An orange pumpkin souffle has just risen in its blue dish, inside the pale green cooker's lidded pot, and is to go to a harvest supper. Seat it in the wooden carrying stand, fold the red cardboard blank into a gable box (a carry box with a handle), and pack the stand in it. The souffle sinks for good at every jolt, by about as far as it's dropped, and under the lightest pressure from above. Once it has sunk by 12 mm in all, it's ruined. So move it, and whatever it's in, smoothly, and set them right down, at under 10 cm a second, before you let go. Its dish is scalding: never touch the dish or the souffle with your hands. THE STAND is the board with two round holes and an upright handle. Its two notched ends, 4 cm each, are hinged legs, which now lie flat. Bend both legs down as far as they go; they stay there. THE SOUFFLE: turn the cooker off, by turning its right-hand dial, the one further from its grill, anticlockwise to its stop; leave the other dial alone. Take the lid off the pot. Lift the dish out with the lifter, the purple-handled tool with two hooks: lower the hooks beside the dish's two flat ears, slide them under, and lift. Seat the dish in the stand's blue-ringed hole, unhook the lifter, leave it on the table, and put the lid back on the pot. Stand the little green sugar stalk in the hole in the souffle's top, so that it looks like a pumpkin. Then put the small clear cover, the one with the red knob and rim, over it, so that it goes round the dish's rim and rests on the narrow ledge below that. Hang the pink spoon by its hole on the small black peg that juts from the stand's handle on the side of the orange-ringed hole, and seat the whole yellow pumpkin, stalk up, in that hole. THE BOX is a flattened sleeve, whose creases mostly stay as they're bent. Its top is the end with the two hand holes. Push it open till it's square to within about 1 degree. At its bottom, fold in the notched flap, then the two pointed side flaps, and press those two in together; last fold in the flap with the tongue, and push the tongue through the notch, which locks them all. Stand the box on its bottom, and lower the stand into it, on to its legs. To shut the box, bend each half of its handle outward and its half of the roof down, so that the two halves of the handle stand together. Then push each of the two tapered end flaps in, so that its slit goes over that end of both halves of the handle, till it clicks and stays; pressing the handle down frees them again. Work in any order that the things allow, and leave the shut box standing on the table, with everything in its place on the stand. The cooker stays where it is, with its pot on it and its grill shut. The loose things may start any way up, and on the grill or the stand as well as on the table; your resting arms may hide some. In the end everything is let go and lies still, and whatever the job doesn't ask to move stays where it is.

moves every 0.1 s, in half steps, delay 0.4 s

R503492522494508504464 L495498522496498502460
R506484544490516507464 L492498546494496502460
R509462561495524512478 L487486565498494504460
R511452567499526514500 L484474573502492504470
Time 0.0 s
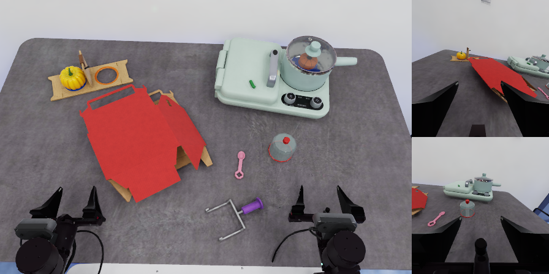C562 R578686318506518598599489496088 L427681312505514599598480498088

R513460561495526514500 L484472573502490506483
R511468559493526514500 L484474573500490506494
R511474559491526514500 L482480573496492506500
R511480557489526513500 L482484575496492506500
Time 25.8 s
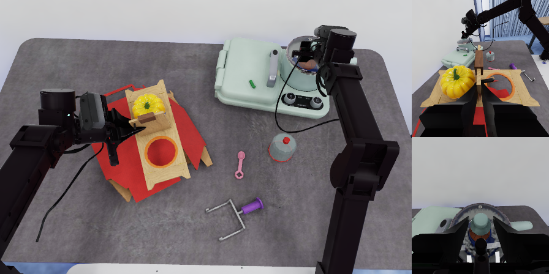C562 R588672427505547588600499495054 L469658343586539532528515405005

L539478448504530494496
L539484446504532494496
L543490440506536496496
L535490448502530494496
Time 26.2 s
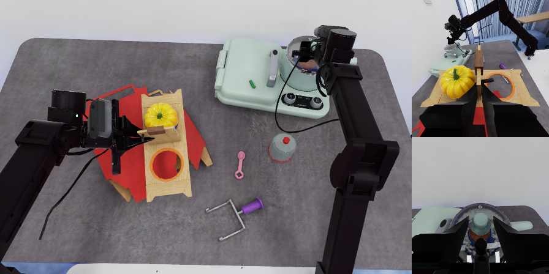C562 R588672427505547588600499495054 L474657336590540519513518403005

L533498448502528492496
L539506444504532492496
L537504448502528492496
L535510450500528492496
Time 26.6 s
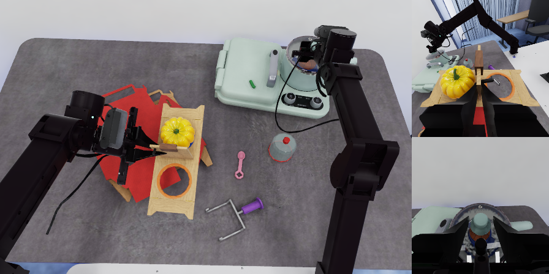C562 R588672427505547588600499495054 L483657325591542500490521403005

L539518446502532492496
L537516448500528492496
L530512454500524492496
L526508461500522492496
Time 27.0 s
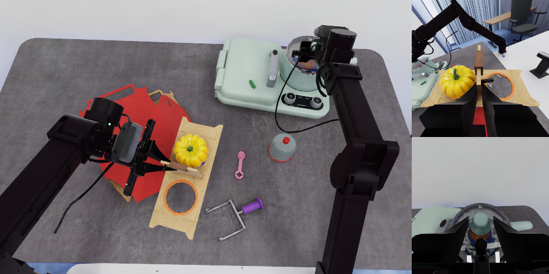C562 R588672427505547588600499495054 L489661317589543486474524407005

L524508463498520494496
L520504469496516494496
L515500475498512494496
L513498479496510494496
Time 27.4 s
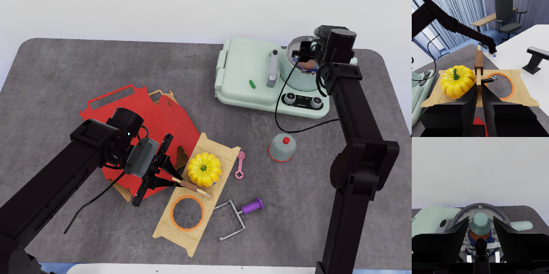C562 R588672427505547588600499495054 L496667309586543472458526413005

L511496481496508494496
L509496480496508494496
L509494482496506494496
L511496483494506496496
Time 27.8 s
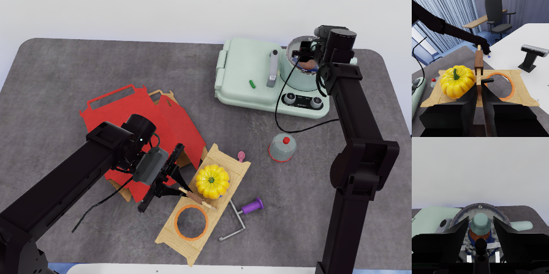C562 R588672427505547588600499495054 L499670305582544464450527418005

L509496482496506496496
L507492488496504496496
L502488492496502496496
L500488494494500496496
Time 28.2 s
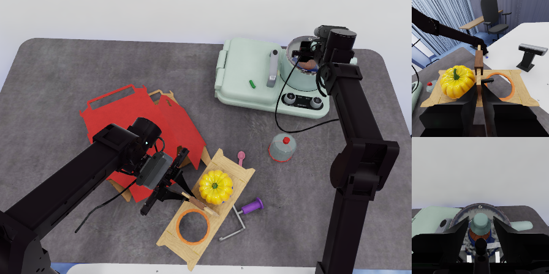C562 R588672427505547588600499495054 L500672302581544461446528421005

L500488494494500496496
L502488494494500496496
L502488494494500496496
L500488494496500496496
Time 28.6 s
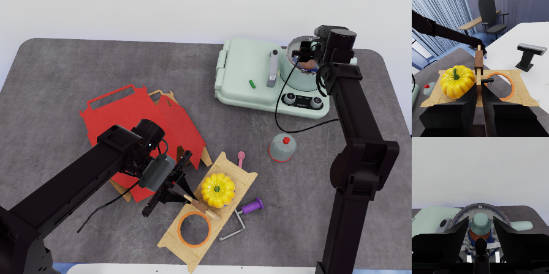C562 R588672427505547588600499495054 L501672301580544459444528422005

L500486494496500494496
L502488494496500496496
L502486494494500496496
L500486494494500496496
L500486494494500496496
L500488494494500496496
L502488494496500494496
L502488494496500494496
L502486494494500496496
L500486494494500496496
L500486494494500496496
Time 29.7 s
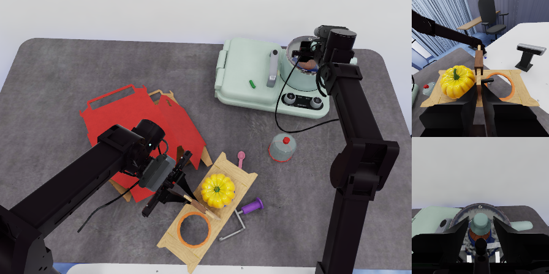C562 R588672427505547588600499495054 L501673301580544459444528422005

L500486494494500496496
L502486494494500496496
L502486494496500494496
L500488494496500494496
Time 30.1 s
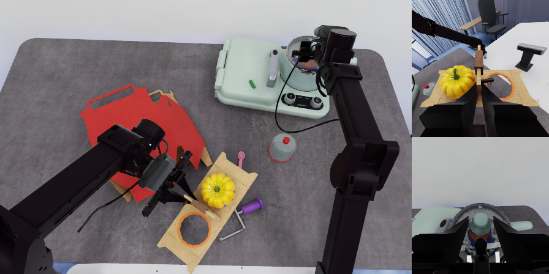C562 R588672427505547588600499495054 L501673301580544459444528422005

L502488494494500496496
L502486494494500496496
L502486494496498494496
L500486494494498496496
